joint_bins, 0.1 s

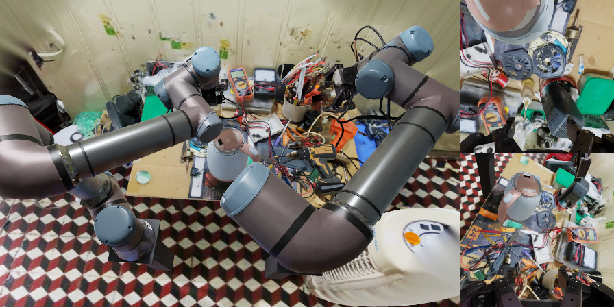R joints 50 -110 101 -77 -65 30, 407 -324 394, 23 36 -91, 90 27 33, 63. L joints 38 -96 110 -117 -66 -60, 493 69 296, 45 9 -89, -21 98 0, 75. Camera -194 -46 1069, 49 2 -87, 6 -100 2

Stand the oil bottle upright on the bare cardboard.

128 128 128 128 128 128 184 130 135 128 120 128 130 221
